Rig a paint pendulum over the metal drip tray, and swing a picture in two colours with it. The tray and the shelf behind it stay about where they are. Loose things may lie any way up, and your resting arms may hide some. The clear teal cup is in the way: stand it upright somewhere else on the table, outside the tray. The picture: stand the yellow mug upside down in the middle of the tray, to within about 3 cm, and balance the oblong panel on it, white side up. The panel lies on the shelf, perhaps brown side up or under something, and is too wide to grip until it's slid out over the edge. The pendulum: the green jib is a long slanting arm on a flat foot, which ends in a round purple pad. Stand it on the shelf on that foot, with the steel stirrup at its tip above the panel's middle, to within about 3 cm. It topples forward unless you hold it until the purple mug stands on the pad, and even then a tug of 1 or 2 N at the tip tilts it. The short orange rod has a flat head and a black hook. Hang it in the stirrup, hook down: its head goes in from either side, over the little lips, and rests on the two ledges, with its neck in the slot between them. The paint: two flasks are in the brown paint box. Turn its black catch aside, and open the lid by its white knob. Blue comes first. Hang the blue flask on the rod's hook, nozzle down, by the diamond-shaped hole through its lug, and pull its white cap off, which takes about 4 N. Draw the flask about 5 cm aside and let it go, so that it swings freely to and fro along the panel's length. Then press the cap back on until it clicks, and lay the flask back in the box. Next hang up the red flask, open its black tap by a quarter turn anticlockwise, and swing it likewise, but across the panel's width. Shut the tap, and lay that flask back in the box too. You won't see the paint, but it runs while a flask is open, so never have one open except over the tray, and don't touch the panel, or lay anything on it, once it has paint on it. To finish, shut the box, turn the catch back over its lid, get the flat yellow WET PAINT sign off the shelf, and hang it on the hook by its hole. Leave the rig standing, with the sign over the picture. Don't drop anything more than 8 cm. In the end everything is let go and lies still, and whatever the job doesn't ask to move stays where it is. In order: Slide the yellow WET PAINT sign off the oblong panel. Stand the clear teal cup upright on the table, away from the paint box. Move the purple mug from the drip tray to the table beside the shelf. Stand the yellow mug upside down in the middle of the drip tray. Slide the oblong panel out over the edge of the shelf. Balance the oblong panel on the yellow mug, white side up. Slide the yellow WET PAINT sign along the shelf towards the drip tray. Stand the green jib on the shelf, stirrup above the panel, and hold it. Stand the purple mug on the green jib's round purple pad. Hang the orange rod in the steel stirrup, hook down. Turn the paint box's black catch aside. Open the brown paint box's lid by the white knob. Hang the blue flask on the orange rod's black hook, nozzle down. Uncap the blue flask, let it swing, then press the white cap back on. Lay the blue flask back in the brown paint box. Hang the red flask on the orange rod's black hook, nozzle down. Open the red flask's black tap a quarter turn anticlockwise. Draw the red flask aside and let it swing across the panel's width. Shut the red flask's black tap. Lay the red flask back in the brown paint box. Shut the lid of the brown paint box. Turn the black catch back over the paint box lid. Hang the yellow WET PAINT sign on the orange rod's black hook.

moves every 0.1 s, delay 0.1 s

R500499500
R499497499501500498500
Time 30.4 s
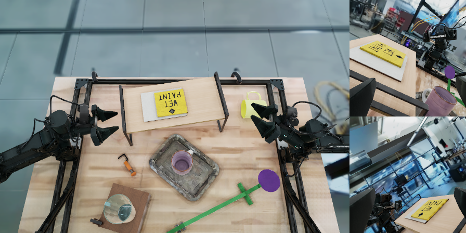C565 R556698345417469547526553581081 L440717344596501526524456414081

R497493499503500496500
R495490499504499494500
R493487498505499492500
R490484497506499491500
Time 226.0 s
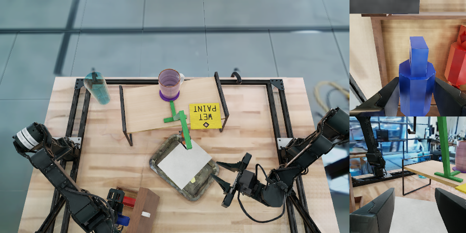C565 R524714299412500548548500588041 L441754261518598496522499597032

hold
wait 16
L499494501500498499490
L497481507499492498490
L492464513497485495490
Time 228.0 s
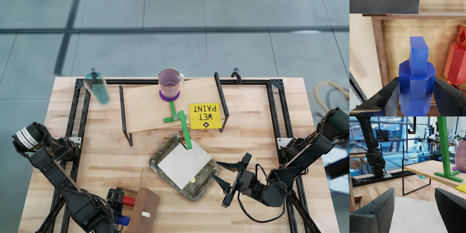C565 R524714299412500548548500588041 L441752262519598496521500598032

L488450521496479493490
L484443528494475492490
L481443534492473491490
L478447537491474491490
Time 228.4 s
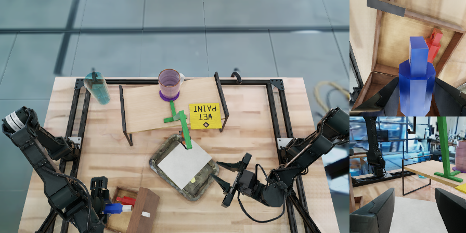C565 R524714299412500548548500588041 L436732270531595498491505599032

L479455536491477492490
L483466530492482494490
L489481520495488496490
L495493508498495498490
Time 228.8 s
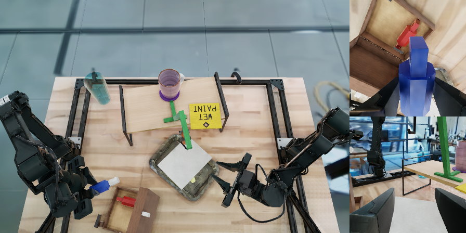C565 R524714299412500548548500588041 L429714284542591498463519591032

L499499502
hold
hold
hold
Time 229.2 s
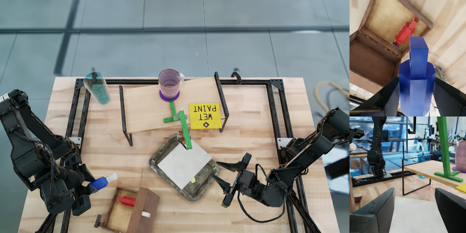C565 R524714299412500548548500588041 L429714284543590498462520590032

hold
L501500500
L504499499499497499490
L508499497497494498490
L513500496496490497490
L517499495494487495490
L521499495492484494490
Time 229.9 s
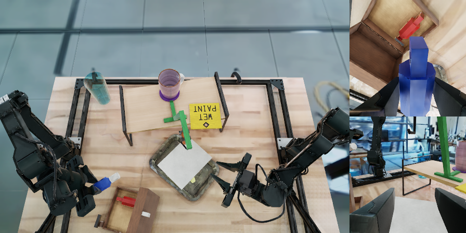C565 R524714299412500548548500588041 L433714283547588499453526584032

L525498495490481493490
L528497495488479492490
L530497495487477491490
L533496496485475490490
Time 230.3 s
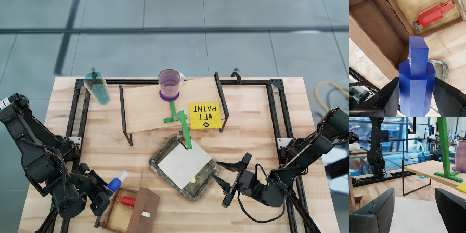C565 R524714299412500548548500588041 L444713280558582501436544563032

L535497497484474490490
L537496498482473489490
L538495500480472487490
L538495503479471486490
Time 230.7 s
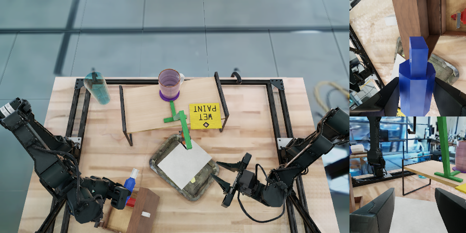C565 R524714299412500548548500588041 L459712279569572506429566523032

L539495505478471486490
L538495507477471485490
L538494509477471484490
L536495511476472483490
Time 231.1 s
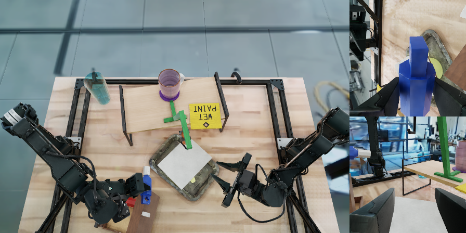C565 R524714299412500548548500588041 L474710282579559517446580473032

L535494514475473482490
L533495515475474481490
L531496517476475481490
L529496518476477481490
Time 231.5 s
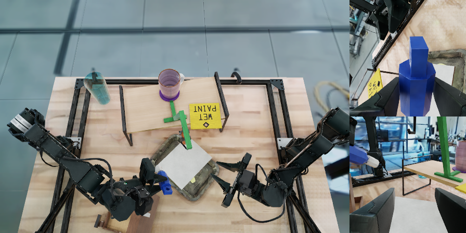C565 R524714299412500548548500588041 L488708287584545530484573434032

L526496519476478481490
L523496519477479480490
L521497520479480481490
L518497520480482481490
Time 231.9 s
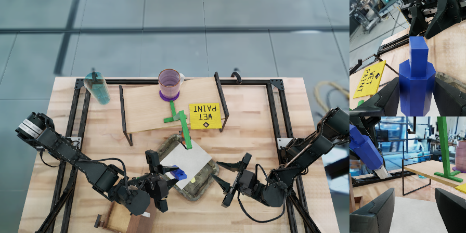C565 R524714299412500548548500588041 L498707295584533544525548416032

L516498519482484482490
L513499518484486483490
L511499516485488484490
L509500515487489486490
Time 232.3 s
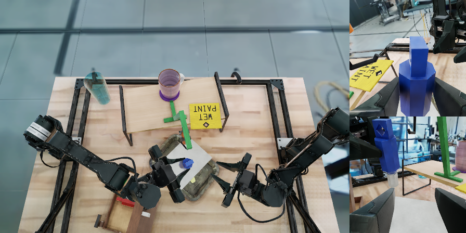C565 R524714299412500548548500588041 L503706303581524554551519416032

L507500513490491488490
L505501510492493491490
L503500507494495493490
L502501504497497496490
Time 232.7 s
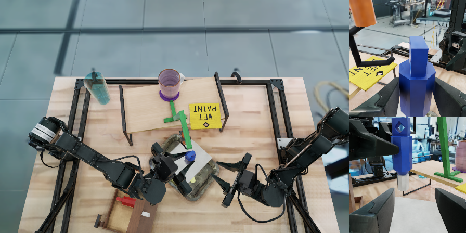C565 R524714299412500548548500588041 L505706307577520560561501421032

L501501502
hold
hold
hold
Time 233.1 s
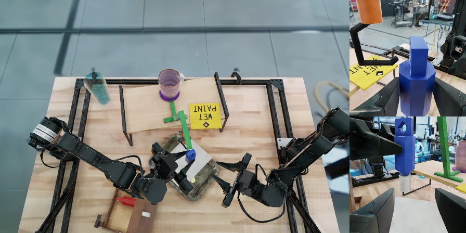C565 R524714299412500548548500588041 L506706307577519561562499421032

hold
L500501501500499501490
L500502502501499502490
L498502504501498502490
L497502506
L498501504
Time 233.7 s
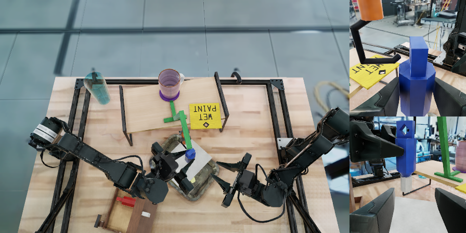C565 R524714299412500548548500588041 L505707308576520562563502422032

L497501504
L496501504
L496501505501500500490
L498500503
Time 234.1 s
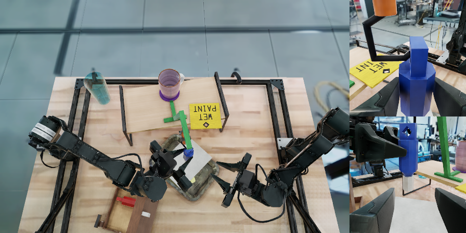C565 R524714299412500548548500588041 L504708311575520563564502423032

L498500502
L497499503
L497501504
L497501504
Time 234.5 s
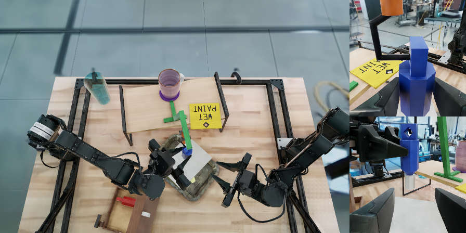C565 R524714299412500548548500588041 L503708312575519563564503423032

L498500502
L498500502
L497501503
L497501504
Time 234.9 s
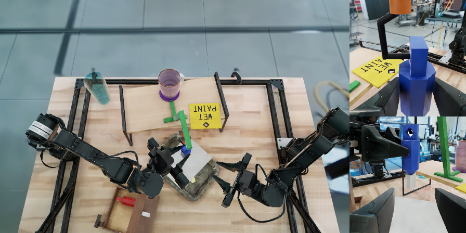C565 R524714299412500548548500588041 L501708313575519563564502423032

L498501504
L498502503
L498504502
L498504501
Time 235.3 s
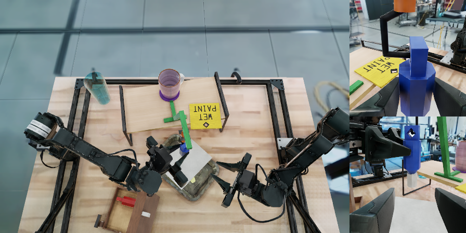C565 R524714299412500548548500588041 L501708314575519563564502423032

L499504500
L500502500
hold
hold
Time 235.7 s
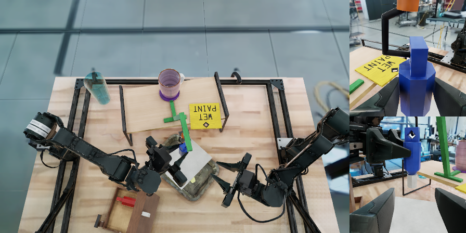C565 R524714299412500548548500588041 L500709314575519563564502423032

hold
hold
L500500500
L500498500
L500496500
L500497499
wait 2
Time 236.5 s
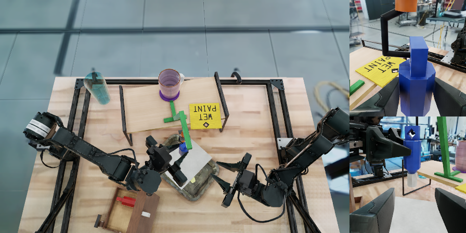C565 R524714299412500548548500588041 L500708314575519563564502423032

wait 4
L500499500
hold
L500498500
L500497500
L500497500
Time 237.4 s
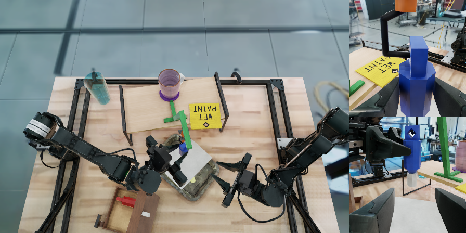C565 R524714299412500548548500588041 L500708314575519563564503423032

hold
hold
hold
hold
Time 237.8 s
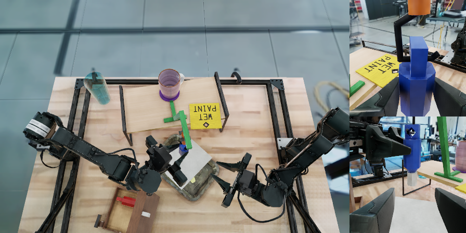C565 R524714299412500548548500588041 L500708314575519563564502423032

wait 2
L500501500
L500501499499501499490
L500504499499503499490
L500505499499504499490
L500504499499504499490
L500502499
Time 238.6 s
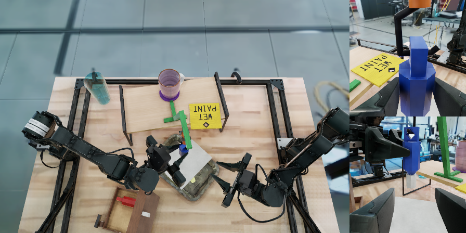C565 R524714299412500548548500588041 L500709314578519559560500420032

hold
hold
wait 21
R495502503
R490505506
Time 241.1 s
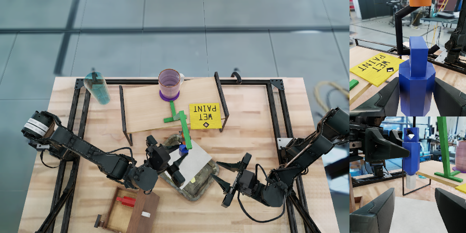C565 R523715300413500549549500587041 L500709314579519559560499420032

R491504505
R491505504
R490505504
R488505507
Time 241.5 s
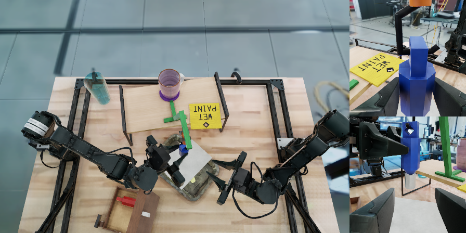C565 R519717302413500549549500587041 L500709314579519559560499420032

R488505507500500501500
R487506506
R488506506
R488505506
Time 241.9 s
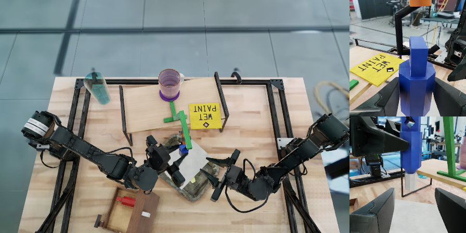C565 R514719304413500549549500587041 L500709314579519559560499420032

R488505506
R487505507
R487504506
R487505506
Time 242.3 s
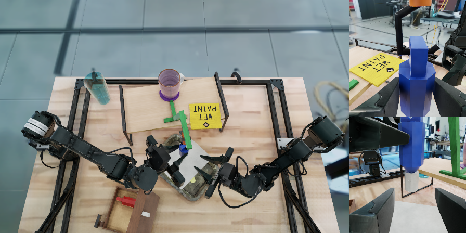C565 R509722307413500549549500587041 L500709314579519559560499420032

R487504506
R491503505
R491502506
R489502506
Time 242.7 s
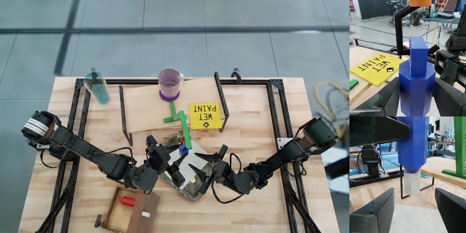C565 R505723310413500549549500587041 L500709314579519559560499420032

R486502507
R487502507
R487501507501500501500
R487500507
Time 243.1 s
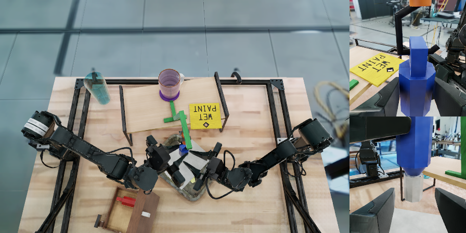C565 R500724312413500549549500587041 L500709314579519559560499420032

R491499504
R496499502500500500468
R499500500500500500468
R500500500500500500479
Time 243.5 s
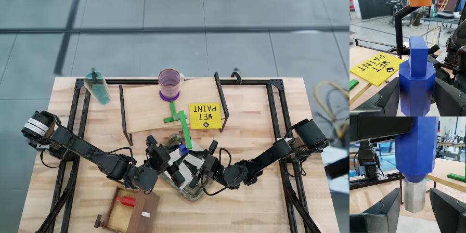C565 R498724314413500549549500587021 L500709314579519559560499420032

R500500500499500500489
R500500500499500500489
R500500500500500500489
R500502500
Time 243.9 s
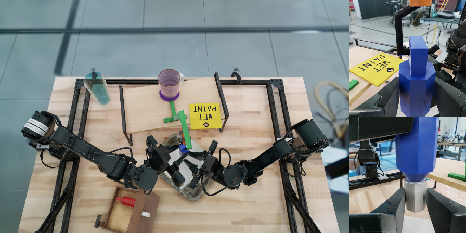C565 R498724314413500549549500587021 L500709314579519559560500420032

R500503500
R500507500
R500511500
R501514499
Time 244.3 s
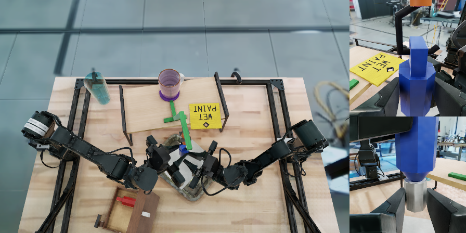C565 R498725314413499549549501587021 L500709314579519558560500420032

R501513499
R506510497
R510508495
R510506495
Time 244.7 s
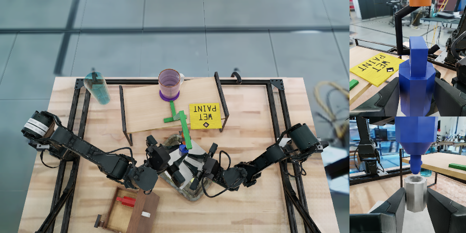C565 R500730312413500549549500587021 L500709314579519558560499420032

R509503495
R510502495
R511501494
R510500495
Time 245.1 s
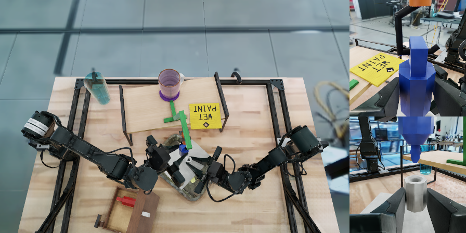C565 R504731310413500549549500587021 L500709314579519558560499420032

R509500496
R508500496
R505500497
R505500497
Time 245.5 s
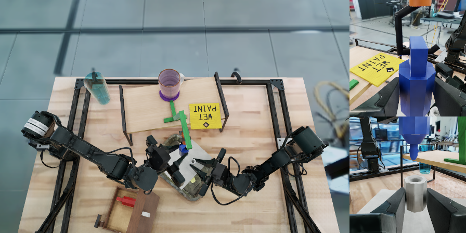C565 R507731308413499549549500587021 L500709314579519558560499420032

R505500498
R505500497
R505500498
R505500498
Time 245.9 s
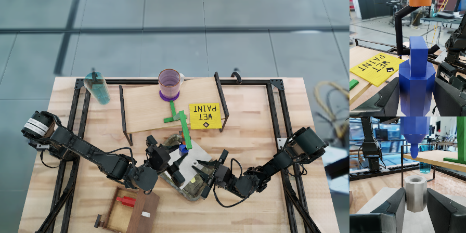C565 R509731307413499549549500587021 L500709314579519558560499420032

R504500498
R504500498
R504500499
R504500499
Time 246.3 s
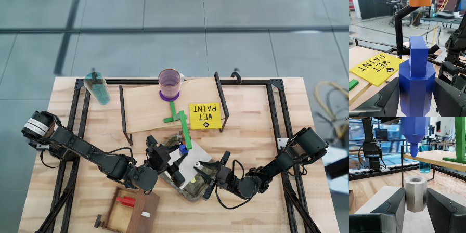C565 R510731306413499549549500587021 L500709314579519558560499420032

R504501498
R504500498
R504499498
R504500499
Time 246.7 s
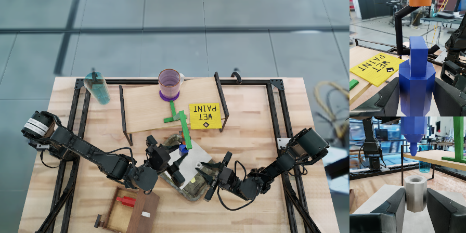C565 R512731305413499549549499587021 L500709314579519558560499420032

R504500498499500500490
R504500499
R502499499
hold
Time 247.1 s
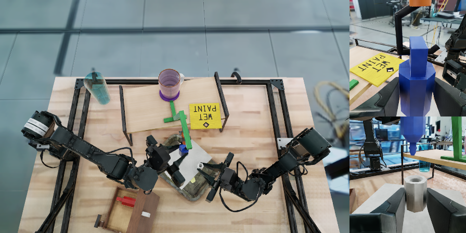C565 R513731305413499549549500587021 L500709314579519558560499420032

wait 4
L499500500499500501490
L498500498498500502490
L496500496497500503490
L494500494495500504490
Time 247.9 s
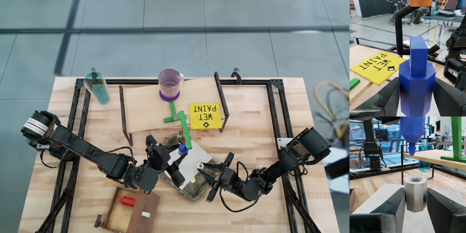C565 R513731305413499549549500587021 L500709313578522559560500420032

L493500493495500505490
L493499493495500505490
L494499493495501504490
L496499495496501503490
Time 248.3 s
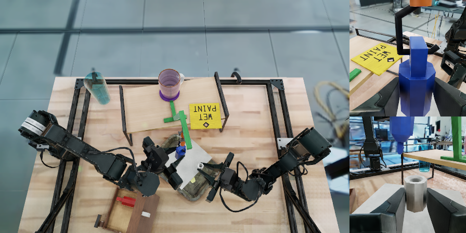C565 R513731305413499549549500587021 L497709311576531557560498420032

L496499496497500503490
L496499495497500503490
L496498496497500503490
L496498496497500502490
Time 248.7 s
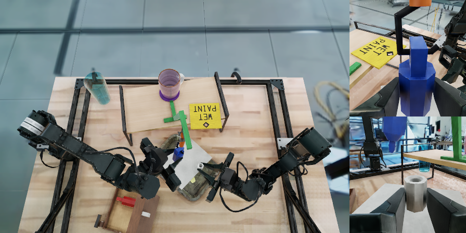C565 R513731305413499549549500587021 L496709309575536556560498420032

L496499497497500502490
L497499497497500502490
L497499497497500503490
L496499496497500503490
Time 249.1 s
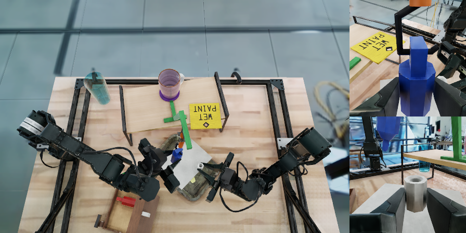C565 R513731305413499549549500587020 L494708308574540554560497420032

L496498495497500502490
L496498496497500502490
L497499496497501503490
L497499497497501503490
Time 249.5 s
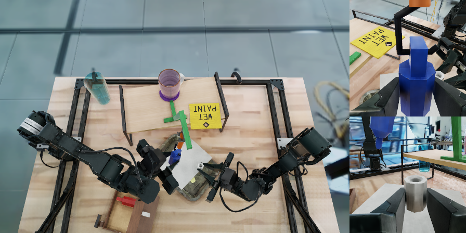C565 R513731305413499549549500587020 L493708306572545553560496420032

L497499498
L498499498
L499499499
L500500500500500500535
